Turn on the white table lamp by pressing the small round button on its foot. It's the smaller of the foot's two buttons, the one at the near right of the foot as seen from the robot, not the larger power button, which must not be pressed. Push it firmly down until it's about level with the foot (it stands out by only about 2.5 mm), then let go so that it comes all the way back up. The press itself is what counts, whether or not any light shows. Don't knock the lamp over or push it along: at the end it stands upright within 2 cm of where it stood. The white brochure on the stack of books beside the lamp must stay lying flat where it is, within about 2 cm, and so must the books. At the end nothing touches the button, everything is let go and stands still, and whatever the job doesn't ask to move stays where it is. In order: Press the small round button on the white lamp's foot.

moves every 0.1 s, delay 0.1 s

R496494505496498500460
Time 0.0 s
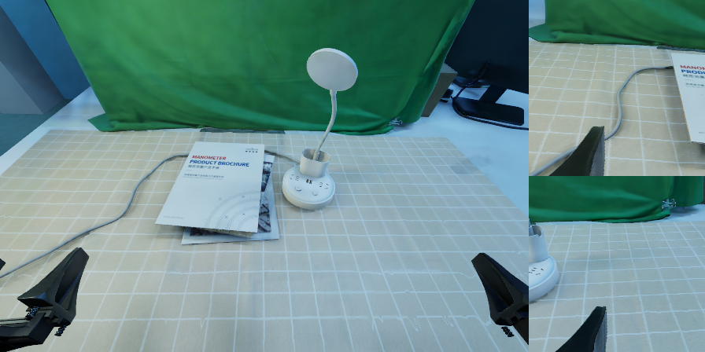C547 R586568275506523597600502493100 L433568278498523597600492504100

R492488509492495500460
R485479520487492500460
R479473529484489499460
R477478536483489498460
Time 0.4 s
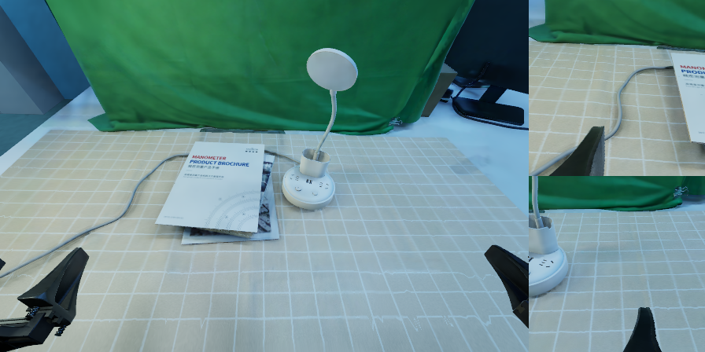C547 R582563279499536593600502500037 L433568278498523597600492504100

R476484538484489498463
R479491534487491498479
R478496533488492498500
R476500534488492498500
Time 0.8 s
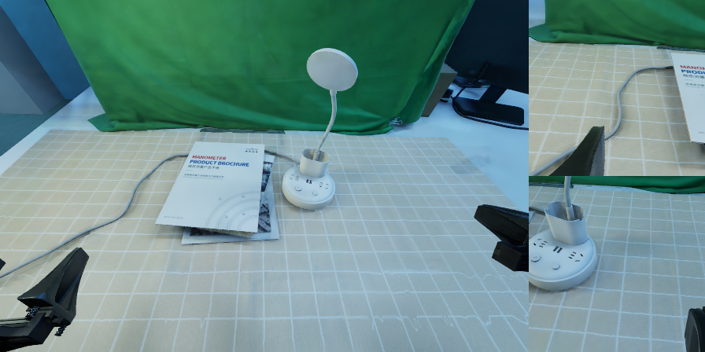C547 R575559291490551586599502511000 L433568278498523597600492504100

R475502536487492498500
R474506536488492497500
R474510535489492496500
R473513534489492497500
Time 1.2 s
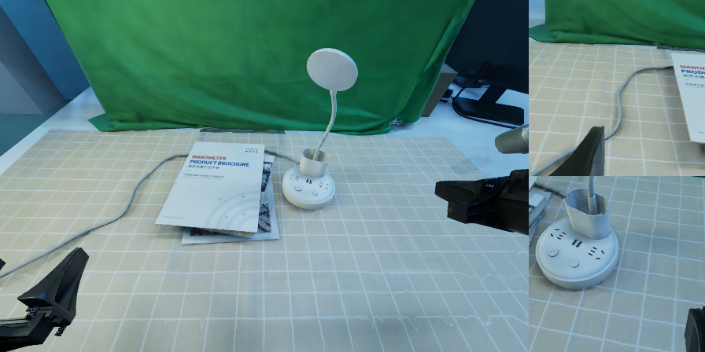C547 R567561302484562577598501519000 L433568278498523597600492504100

R472516532490493497500
R472519530490493497500
R471520529490493497500
R480513520494495497500
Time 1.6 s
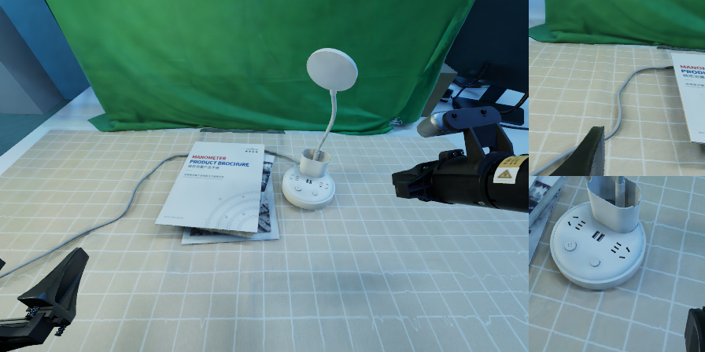C547 R558568312480572566596501527000 L433568278498523597600492504100

R481515518494496497500
R478520519493495497500
R475524522492495497500
R473527521492494497500
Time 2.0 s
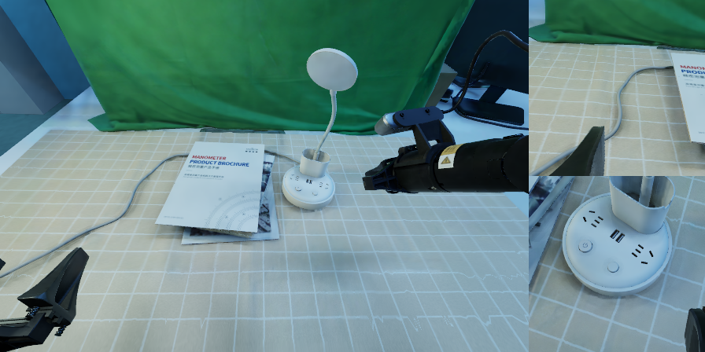C547 R552573317479577560595501531000 L433568278498523597600492504100

R473529519492494497500
R474529517493494496500
R481521512495496497500
R484517509496497498500
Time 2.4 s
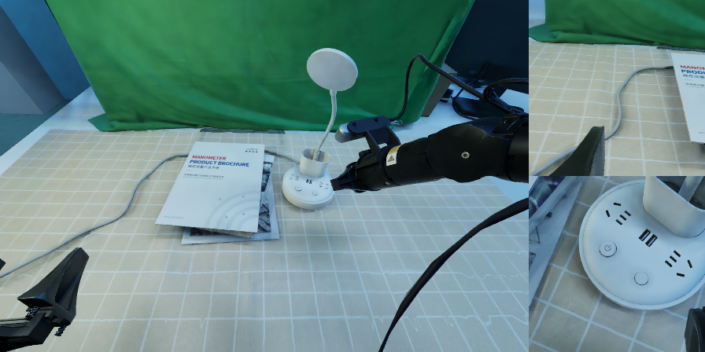C547 R543583323478583551593501538000 L433568278498523597600492504100

R487515508496497498500
R488515508496498498500
R489514506497498498500
R490511505497498499500
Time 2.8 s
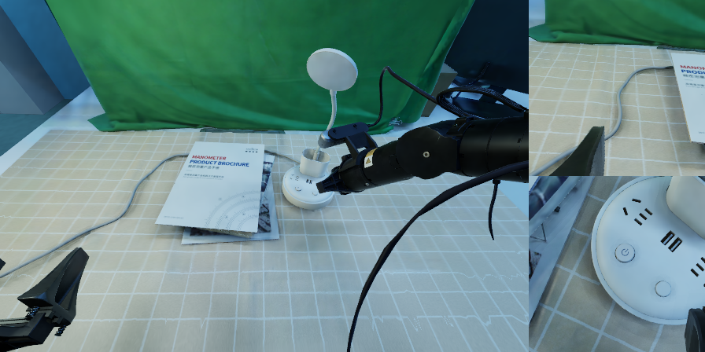C547 R539588325478585548592501540000 L433568278498523597600492504100

R493507504
R495506504
R495506504499499499500
R494507504499498499500
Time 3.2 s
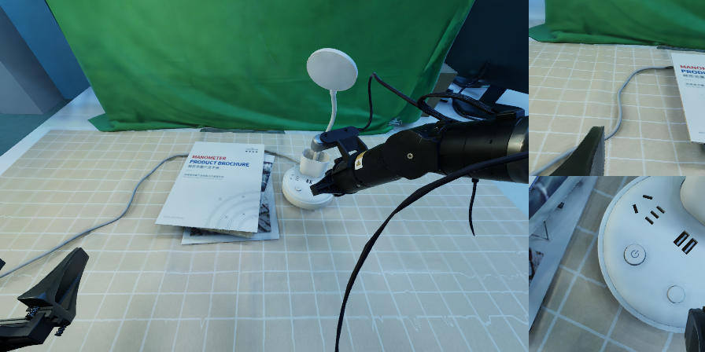C547 R538591325479586546591501541000 L433568278498523597600492504100

R493506505
R494505504499499499500
R495502504
R497500504
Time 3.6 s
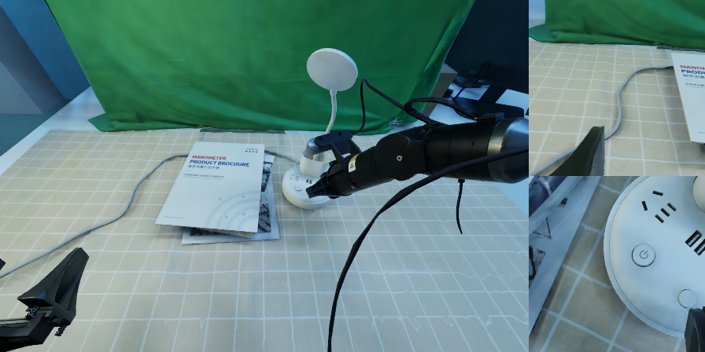C547 R536593326479587544591501542000 L433568278498523597600492504100

R499500503
R499500502
hold
hold
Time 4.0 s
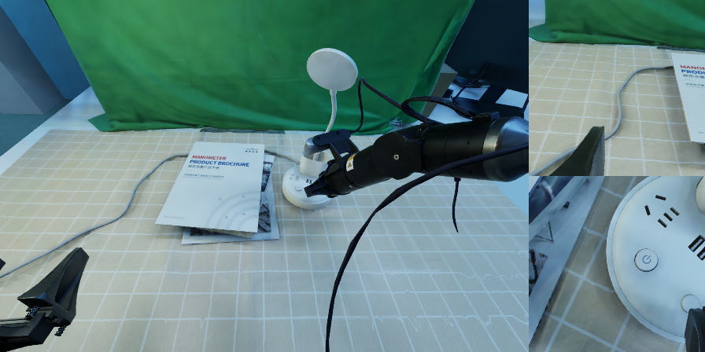C547 R535593326479587544591501542000 L433568278498523597600492504100

hold
hold
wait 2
R501508507499500500500
R502514512498500499500
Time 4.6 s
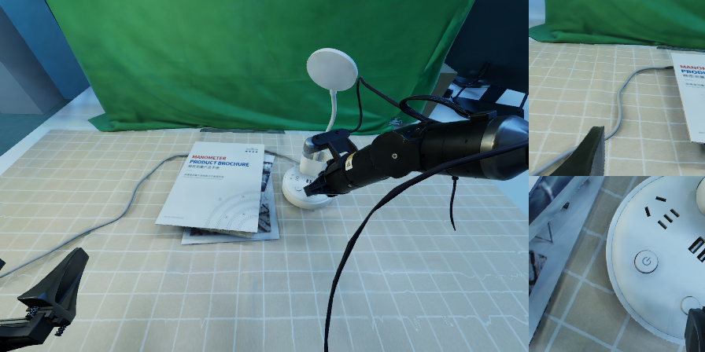C547 R535593327479587544591500542000 L433568278498523597600492504100

R503513512
R503511507498500499500
R502510503
R502509501498500500500
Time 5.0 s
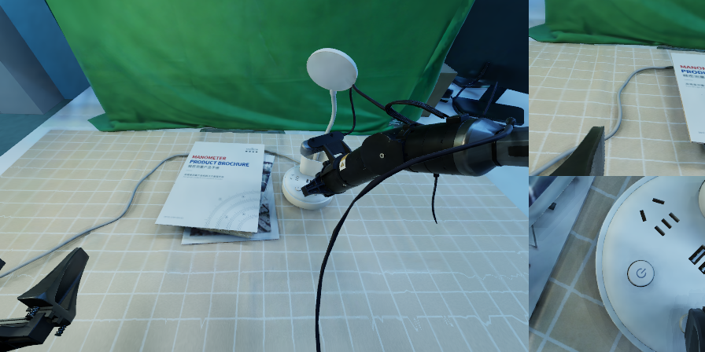C547 R536598330481589542590499543000 L433568278498523597600492504100

R502508501
R502506502
R502506501499501500500
R502507500
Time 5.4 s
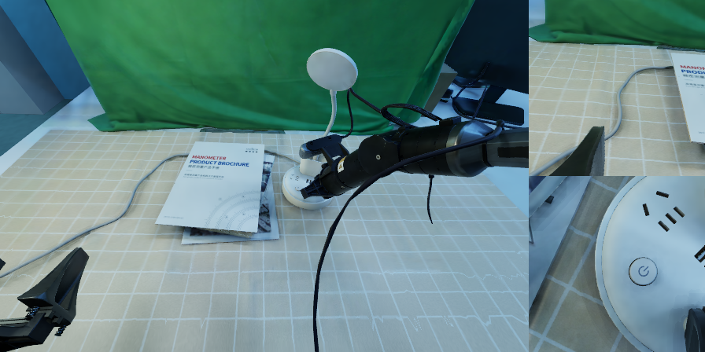C547 R535599329481589541590500543000 L433568278498523597600492504100

R503509498
R504512496
R505514495
R505513494
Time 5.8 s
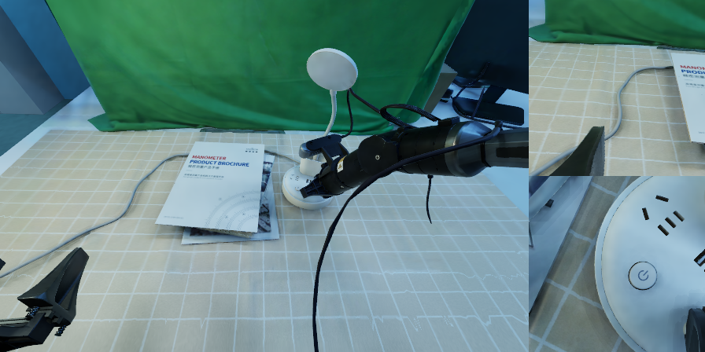C547 R535599330480588542590500543000 L433568278498523597600492504100

R506515492
R506517491497501500500
R507517490497501500500
R507516490496501499500
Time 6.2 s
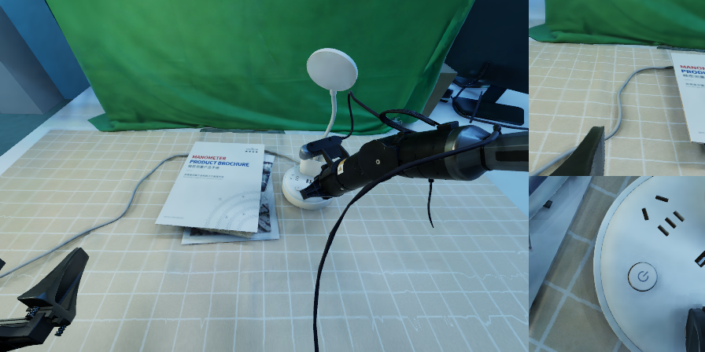C547 R535600330479587544590500543000 L433568278498523597600492504100

R507516490496501499500
R507516490495501499500
R507516490495501498500
R507516490495501498500
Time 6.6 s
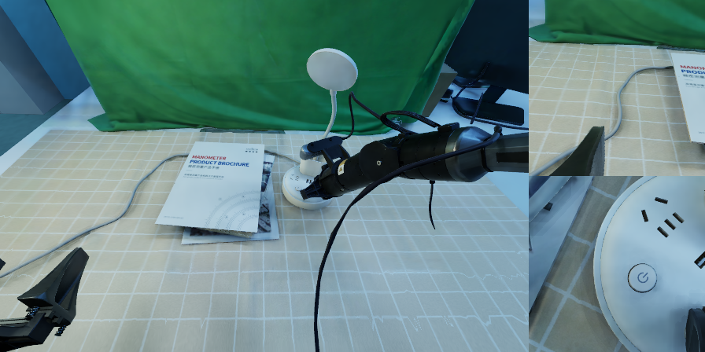C547 R535600330479587544590500543000 L433568278498523597600492504100

R507516490495501498500
R506515490495501498500
R506515490495501498500
R503501495498501500500
R500486501501500501500
R503473494500500500540
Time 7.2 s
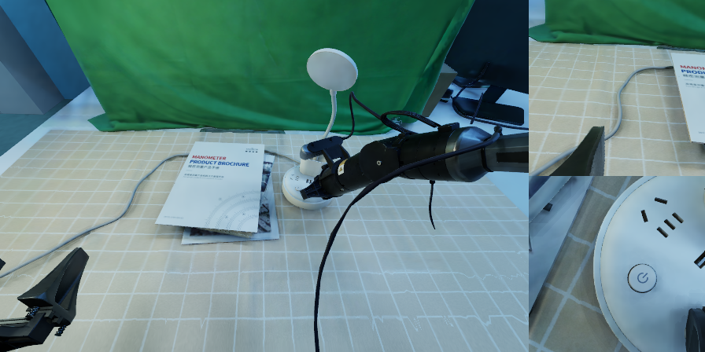C547 R535600330479587544590500543000 L433568278498523597600492504100

R506460487500500500540
R511453477500501501540
R515450472502501501540
R516459470502500501540
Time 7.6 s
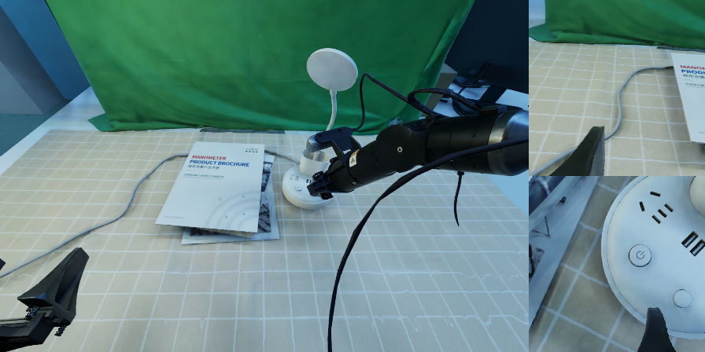C547 R538588324479588543590501543059 L433568278498523597600492504100

R516469470502500501540
R511481481502500500523
R506488492501501500509
R503492499
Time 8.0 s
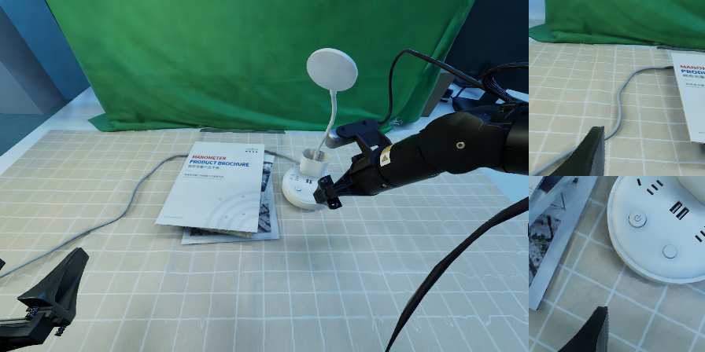C547 R541582316479588543590501543098 L433568278498523597600492504100

R502493500
R501492502
R500492502503500501500
R500493502
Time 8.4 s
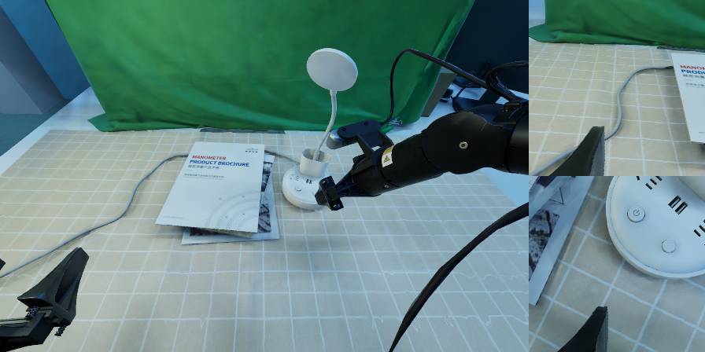C547 R542581316479588542591501542098 L433568278498523597600492504100

R500495502
R500497502
hold
hold
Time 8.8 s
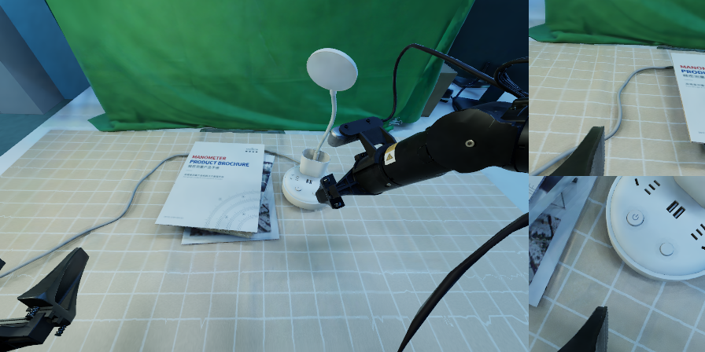C547 R542580316479588543590501543098 L433568278498523597600492504100

R498504506501500501460
R496510510502500502460
R492517515501500501460
R490523517500500501460
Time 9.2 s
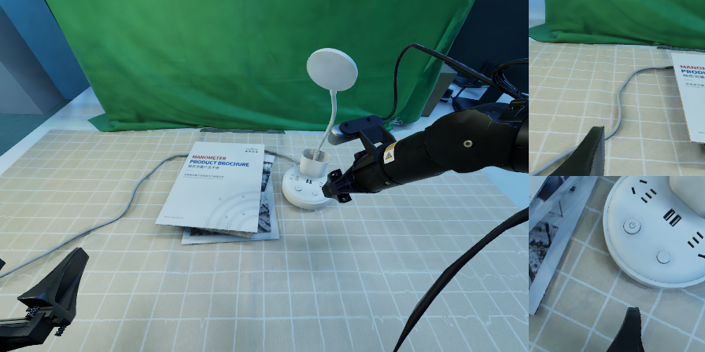C547 R541581318479586545591500542059 L433568278498523597600492504100

R492520513499500500460
R492516513500500501464
R491513513500500501480
R491514512
